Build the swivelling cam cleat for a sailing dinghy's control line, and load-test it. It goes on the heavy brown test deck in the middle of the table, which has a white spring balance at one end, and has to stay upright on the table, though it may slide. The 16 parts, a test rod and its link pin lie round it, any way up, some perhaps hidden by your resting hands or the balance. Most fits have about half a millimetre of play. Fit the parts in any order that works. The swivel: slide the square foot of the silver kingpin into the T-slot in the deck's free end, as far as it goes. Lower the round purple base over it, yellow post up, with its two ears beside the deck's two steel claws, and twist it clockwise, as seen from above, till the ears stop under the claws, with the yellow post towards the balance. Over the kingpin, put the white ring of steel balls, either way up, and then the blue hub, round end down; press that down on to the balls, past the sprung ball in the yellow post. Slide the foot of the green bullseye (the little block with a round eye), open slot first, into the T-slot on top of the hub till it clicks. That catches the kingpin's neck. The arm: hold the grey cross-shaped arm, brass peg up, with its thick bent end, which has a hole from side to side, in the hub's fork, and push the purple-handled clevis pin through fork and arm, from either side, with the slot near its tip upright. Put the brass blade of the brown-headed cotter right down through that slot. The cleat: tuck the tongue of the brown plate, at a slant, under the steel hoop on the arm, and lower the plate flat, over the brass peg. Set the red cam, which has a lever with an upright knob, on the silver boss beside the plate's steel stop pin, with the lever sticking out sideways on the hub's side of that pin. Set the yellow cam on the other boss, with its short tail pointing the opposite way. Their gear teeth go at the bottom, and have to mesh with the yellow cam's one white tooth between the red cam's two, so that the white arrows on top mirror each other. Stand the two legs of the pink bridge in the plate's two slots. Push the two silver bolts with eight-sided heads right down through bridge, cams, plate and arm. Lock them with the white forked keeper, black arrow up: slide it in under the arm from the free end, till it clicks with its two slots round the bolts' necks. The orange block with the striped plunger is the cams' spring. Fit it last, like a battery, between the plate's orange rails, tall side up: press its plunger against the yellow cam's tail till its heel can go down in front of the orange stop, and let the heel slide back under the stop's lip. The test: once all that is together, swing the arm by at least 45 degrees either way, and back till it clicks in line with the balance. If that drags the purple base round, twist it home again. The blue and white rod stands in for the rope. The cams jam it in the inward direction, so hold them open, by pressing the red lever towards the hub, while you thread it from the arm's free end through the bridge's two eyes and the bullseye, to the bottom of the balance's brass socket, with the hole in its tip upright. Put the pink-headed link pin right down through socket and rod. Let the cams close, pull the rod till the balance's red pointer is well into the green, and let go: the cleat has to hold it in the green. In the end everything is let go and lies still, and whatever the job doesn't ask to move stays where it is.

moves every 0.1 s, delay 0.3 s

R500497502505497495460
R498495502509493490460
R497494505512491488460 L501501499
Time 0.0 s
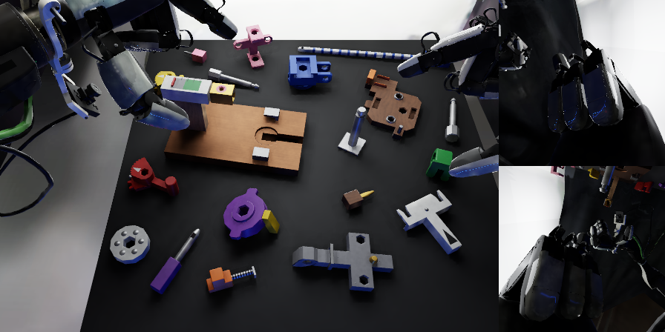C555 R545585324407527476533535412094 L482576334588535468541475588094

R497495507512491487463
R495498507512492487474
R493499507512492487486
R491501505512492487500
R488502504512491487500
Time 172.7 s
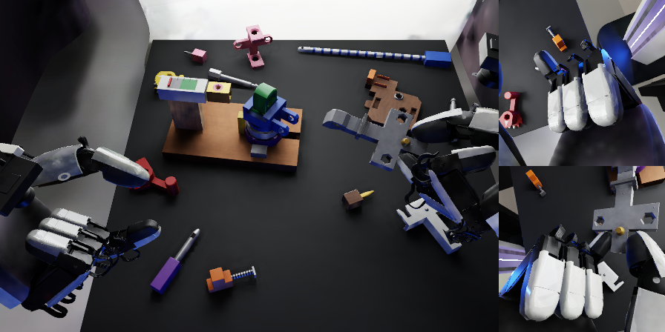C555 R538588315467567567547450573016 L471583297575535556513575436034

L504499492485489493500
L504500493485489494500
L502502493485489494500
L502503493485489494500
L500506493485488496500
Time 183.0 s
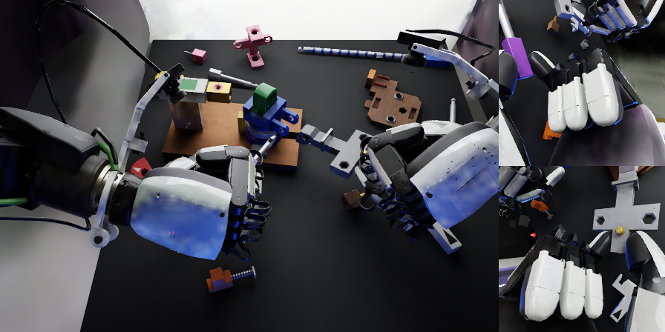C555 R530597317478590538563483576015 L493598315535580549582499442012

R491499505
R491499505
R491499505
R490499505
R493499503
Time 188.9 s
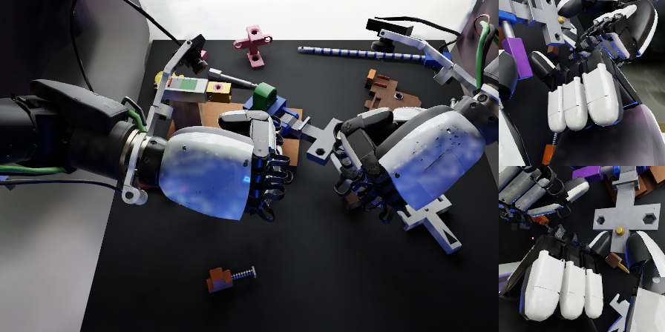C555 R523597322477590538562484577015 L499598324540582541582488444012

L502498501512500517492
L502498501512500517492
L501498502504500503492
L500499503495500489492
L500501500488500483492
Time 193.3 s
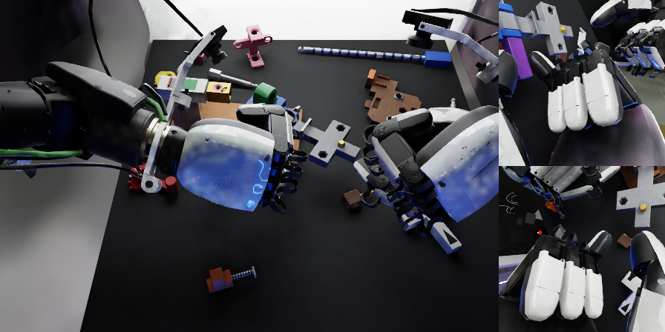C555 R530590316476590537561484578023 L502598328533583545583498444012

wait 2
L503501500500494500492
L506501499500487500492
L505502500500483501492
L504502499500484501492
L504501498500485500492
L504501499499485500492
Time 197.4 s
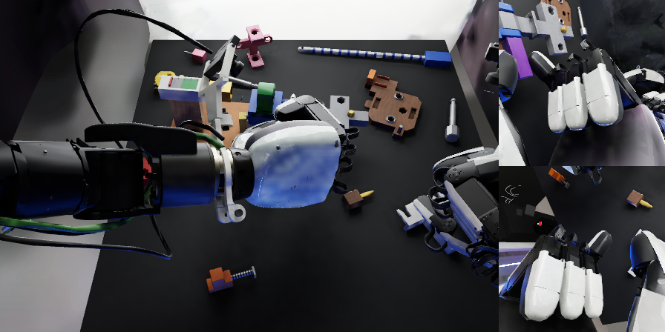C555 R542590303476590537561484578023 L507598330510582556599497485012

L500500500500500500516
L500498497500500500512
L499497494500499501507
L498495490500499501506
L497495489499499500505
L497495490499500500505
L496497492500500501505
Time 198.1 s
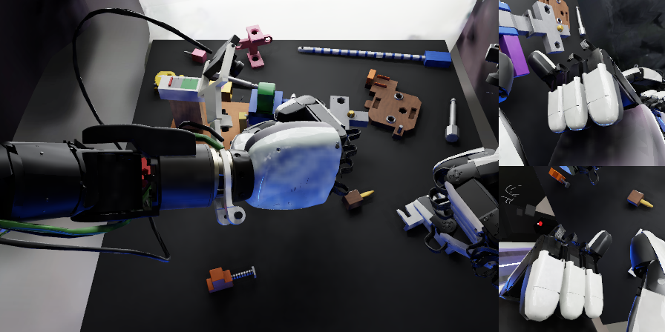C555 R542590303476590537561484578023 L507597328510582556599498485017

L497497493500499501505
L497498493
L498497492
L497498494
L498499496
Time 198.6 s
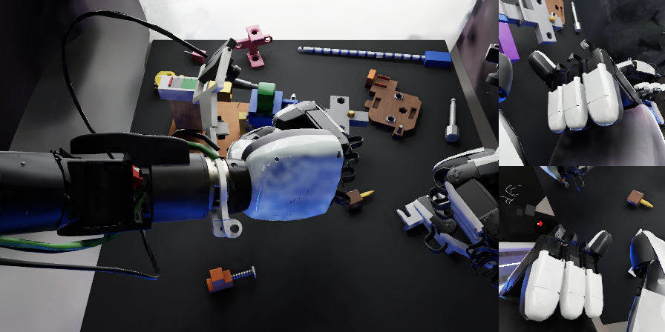C555 R542590303476590537561484578023 L507594324511582556599497485018

L498501499
hold
hold
hold
hold
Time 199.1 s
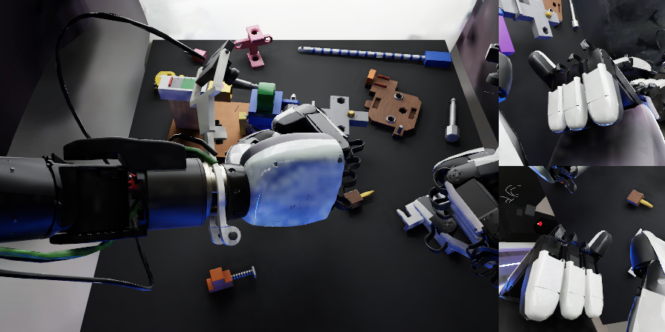C555 R542590303476590537561484578023 L506594323511582556599497485018

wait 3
R499486500500501501509 L493497499
R498473500501502501509 L486494499
R490473510503506502508 L472494502
R483481517504509502507 L463495504
R481489519504510501506 L461497505
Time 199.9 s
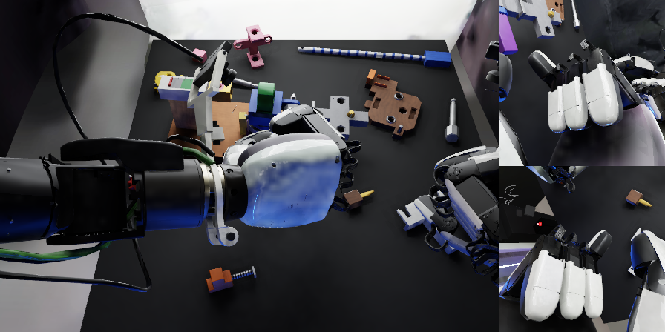C555 R541588303478590537562484577025 L505594322510582556599498486018

R478494519504510502505 L460498505
R477497519504511503505 L458498505
R477499519503511503505 L458499504
R477500518502511503500 L458499505
R477500518501511503500 L458500505
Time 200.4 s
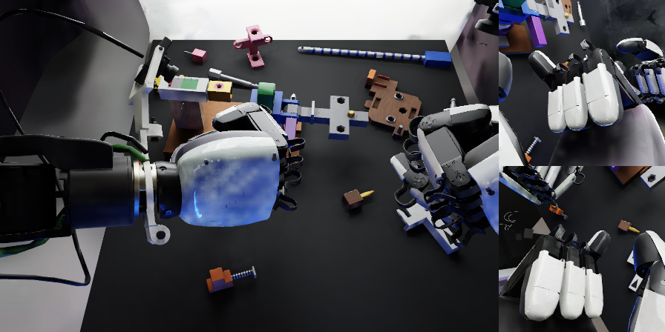C555 R535582312483587545574481564028 L491592322512583555599496485018

R479500516501510503500 L461501505
R478500517501513504500 L463504504
R476500519501516504500 L466507503
R476501518500517505500 L478505502
R476501515500516505500 L490502501
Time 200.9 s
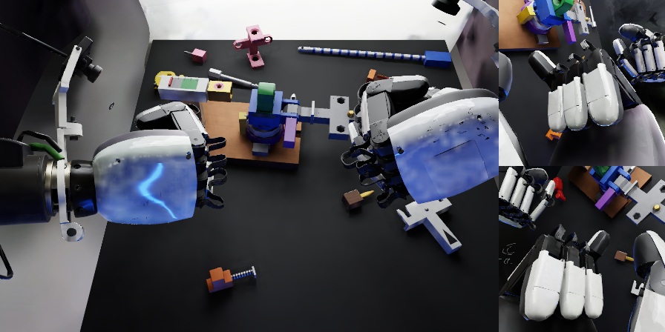C555 R527582321490585551587483547028 L474593323511583555599497485018

R479502512498517505500 L499500501
R480502511498517505500
R482502509498516505500
R484502507498516505500
R486503504497516505500
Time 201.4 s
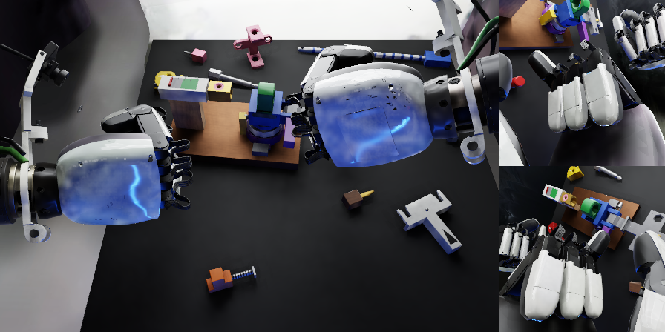C555 R519582332501585552599491514028 L466594324510582556599498486018

R487504503496517505500
R488504500496517504500
R489503499496517504500
R490504495496516505500
R491504494496516505500
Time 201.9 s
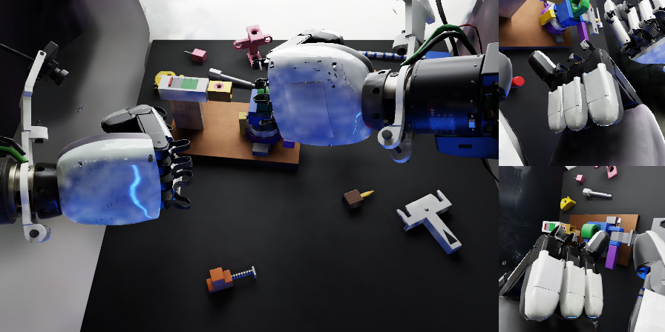C555 R516584336510588547599498484028 L466594324510582556599498486018

R493503493497516504500
R494505491496516504500
R495505488496516504500
R497505486496516504500
R498506483496517503500
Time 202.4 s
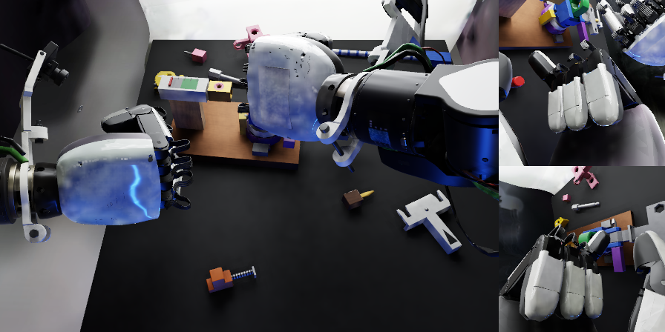C555 R515586334515592537590502457028 L466594324510582556599498486018

R499506482496517503500
R499506479496517503500
R500505478497516503500
R502505475497517502500
R503505474497517502500
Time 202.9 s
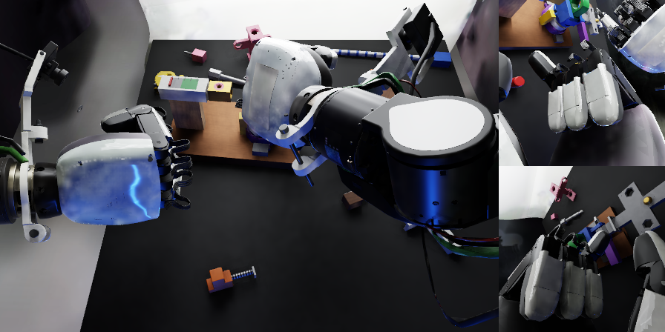C555 R517589328520595525573503431028 L466594324510582556599498486018

R504508473497516501500
R504509474497514501500
R502508480498509500500
R500510488499505500500
R500513494
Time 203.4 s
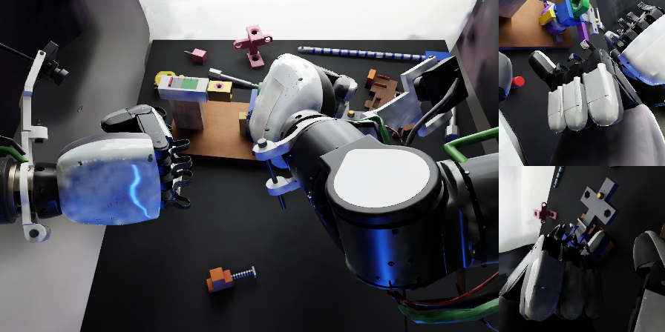C555 R521592317523596513546501411028 L466594324510582556599498486018

R501513496499502500500
R502511497
R501508498500502500500
R501508497
R500508498
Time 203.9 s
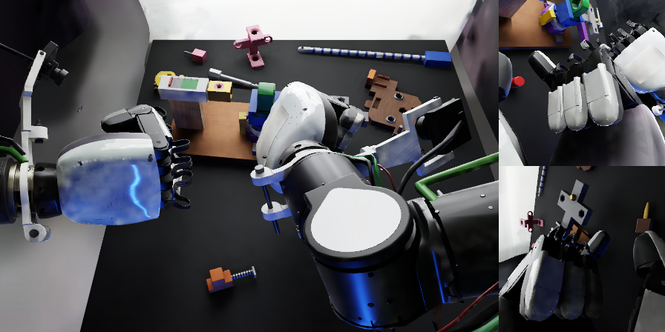C555 R522597313524597511541500409028 L466594324510582556599498486018

R500508498500501500500
R500506498
R500503499
R499501499
hold
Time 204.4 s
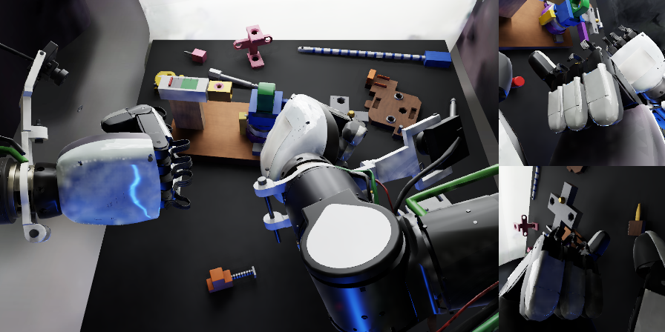C555 R523600312524596510539500408028 L466594324510582556599498486018

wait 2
R501509501
R502516502
R504519501
R502513500
R501510501
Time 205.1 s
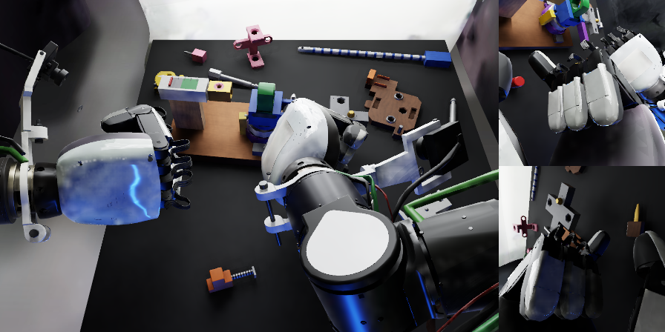C555 R524603313524596511538501408028 L466594324510582556599498486018

R501508501
R501509501
R501506500
R500506501
R500506501
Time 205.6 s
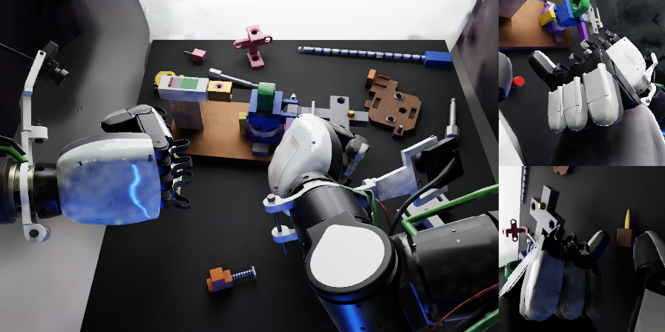C555 R525608313525596510538500408028 L466594324510582556599498486018

R500505500
R500504500500500500492
R499503500500500501492
R499503500500500501494
R499503500
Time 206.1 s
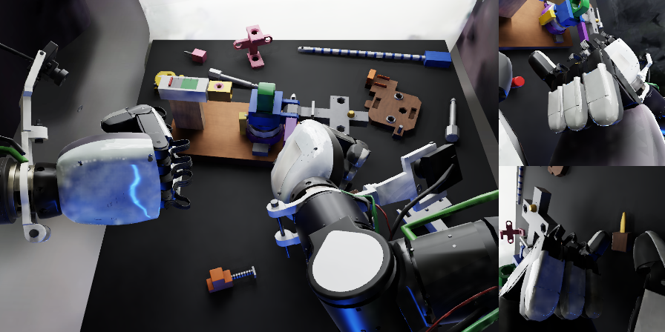C555 R526611313525596510538500408028 L466594324510582556599498486018

R499502500500500500477
R499502500499500500477
R499501500499500500486
R499501500500499500489
R499501500500500500489
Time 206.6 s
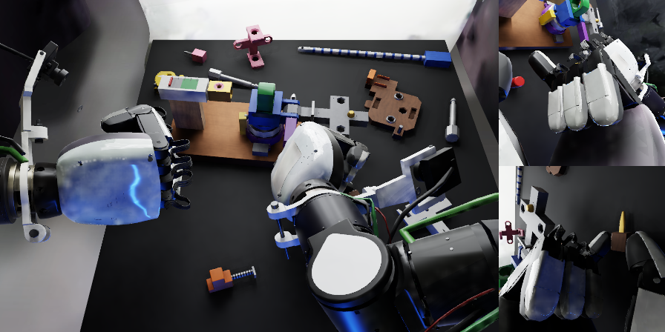C555 R526611313524596511538501407016 L466594324510582556599498486018

R499501499500500500489
hold
hold
hold
hold
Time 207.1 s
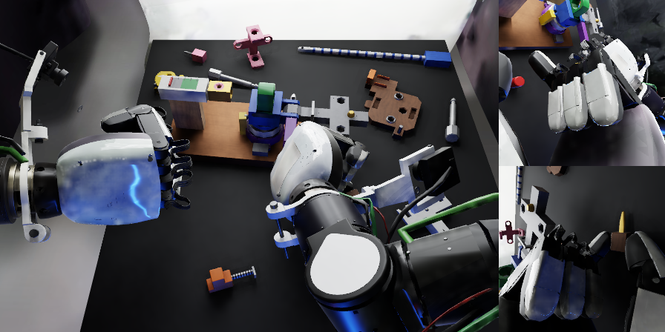C555 R526611314524596511538501407016 L466594324510582556599498486018

R501495500
R502489501
R503478501
R503468503
R503475505
R504487504
R505496502
R504497502
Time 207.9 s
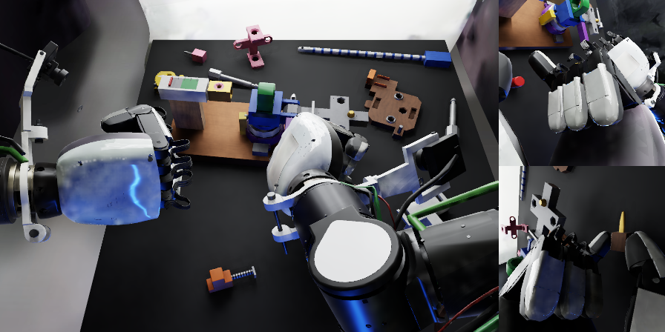C555 R524604313523597510539500408016 L466594324510582556599498486018

R503497502
R503497502
R503498502
R502499501
hold
hold
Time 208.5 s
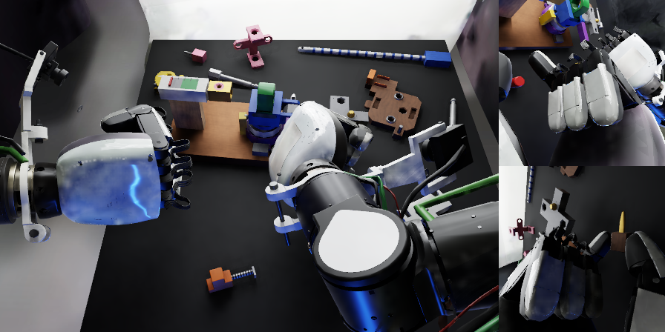C555 R526603313524597510539500408016 L466594324510582556599498486018

hold
R498489502499502506490 L501484498
R496479504498504512490 L502469495
R496474511499505516490 L500460495501500502500
R497475514499506517490 L497460495502500504500
R499480515498507517490 L498482500505498510500
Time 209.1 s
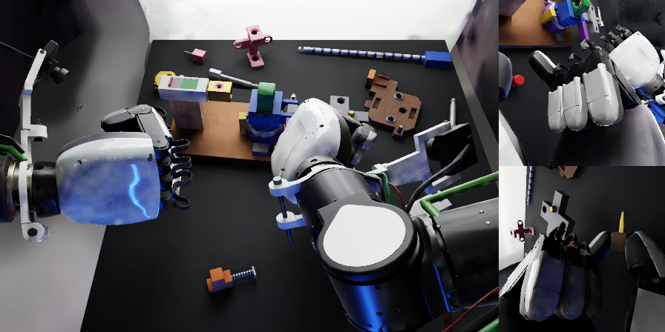C555 R525600313517598508536501407015 L467591323510583555599498485018

R498482516498507517490 L500503504506496516500
R497484516499507517490 L504520505506496519500
R497485516499507517490 L509524506506497518500
R497487517498506516490 L511525506506497517500
R497488518498506517490 L512523506507498517500
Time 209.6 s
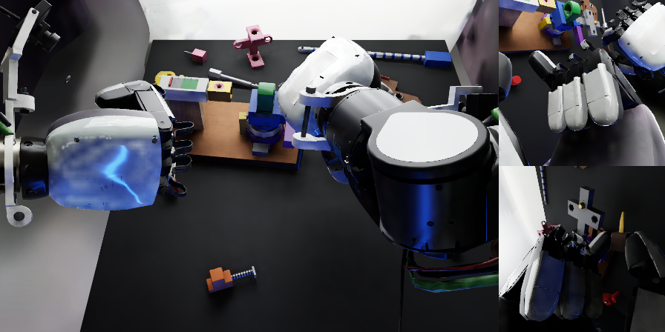C555 R522592318491599505526507404015 L466585323495581559598515489018

R497489518498507517490 L513519505508499517500
R497490518498507517490 L513515505509499517500
R496491518499507517490 L513510506510499516500
R496491518499506517490 L514506505510499515500
R497493517498506516490 L514502505510499515500
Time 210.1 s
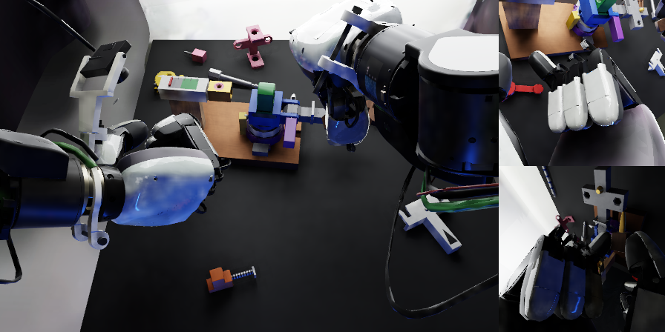C555 R518586325462592504513509401015 L468595327468567567589545497018

R497495517498506516490 L515498505511498514500
R497496517499507516490 L514495503511497513500
R496498516499506516490 L516490503513499514500
R495500515498506516490 L517485501513498513500
R494502514498506516490 L517483501514497512500
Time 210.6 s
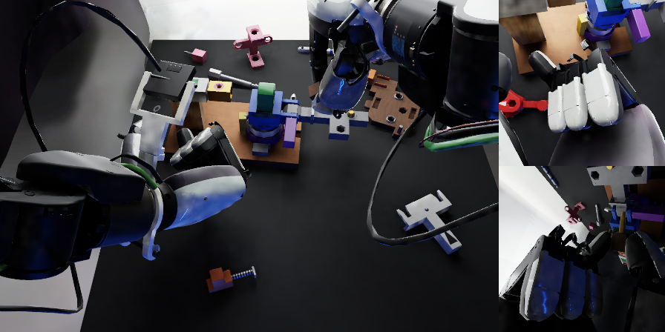C555 R515583333436577507499508400015 L472596331451542576574567510018

R494504514498506516490 L517479499514497512500
R495506512498505514490 L516479497513497511500
R498506508499502508490 L513485497509498506500
R497507506499502507490 L510487497508499504500
R496507505499502508490 L507487498507498504500
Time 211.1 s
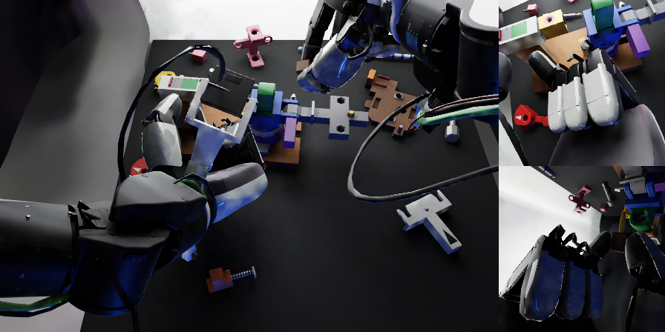C555 R512582340417555514485503401015 L477588332441511580556577531018

R497509504499502507490 L505488498507498505500
R497508503499501505490 L506490498506498504500
R497506502499501503490 L505494498503499502500
R497506501499501503490 L501497500503499501500
R497507501499501504490 L497498503504499502500
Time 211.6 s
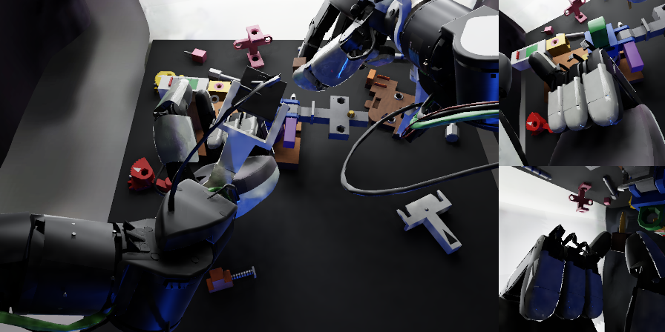C555 R511584343411543517480499402015 L480582332438495578547577543018

R498509501499501504490 L495498505505498503500
R499510501499501504490 L494500506505498503500
R499508501 L495501504504498503500
R499506500 L498501502
R498502500
